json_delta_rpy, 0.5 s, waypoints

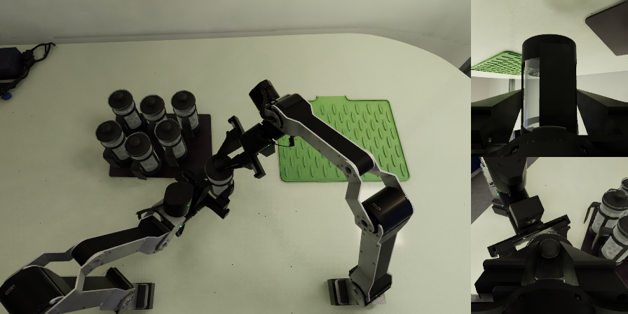R 286 46 213, -32 80 -51, 93 36 -2, 26. L 284 47 119, 69 -59 -43, 65 76 0, 68. Camera -4 6 867, 42 0 -91, -2 -100 -1

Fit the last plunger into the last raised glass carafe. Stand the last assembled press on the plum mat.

{"right": {"position": {"x": 4.6, "y": -20.1, "z": 15.0}, "rotation": {"roll": -0.4, "pitch": 0.1, "yaw": 0.1}, "grip": 0.54}, "left": {"position": {"x": -0.5, "y": 0.6, "z": 0.3}, "rotation": {"roll": 0.1, "pitch": 0.1, "yaw": 0.7}, "grip": 0.30}}
